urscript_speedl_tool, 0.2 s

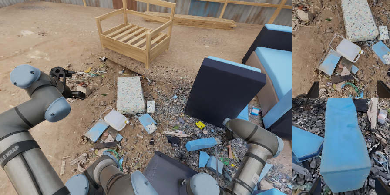R 720 1240 577, -71 70 -3, -11 -6 99, 83. L -362 538 477, 0 87 49, 100 0 0, 88. Camera 1326, 2 74 67, 100 -3 0

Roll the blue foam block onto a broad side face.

speedl(in_tool([0.002, 0.000, 0.050, 0.00, 0.00, -0.09]), a=5) # right
rq_move(27) # right
speedl(in_tool([0.000, 0.000, 0.000, 0.00, 0.00, 0.00]), a=5) # left
rq_move(0) # left
